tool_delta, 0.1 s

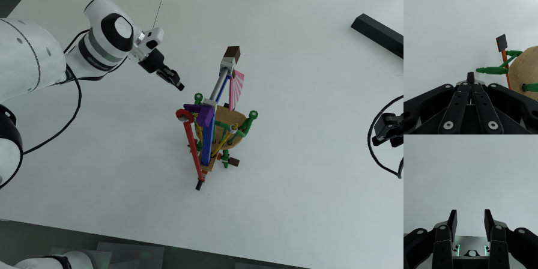R 424 446 210, 0 100 0, 100 0 -9, 39. L -71 623 505, 62 77 -16, 53 -56 -64, 0. Camera 756, 1 89 45, 100 -1 0

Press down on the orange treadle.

R500500500500500500501 L522524523493493488499
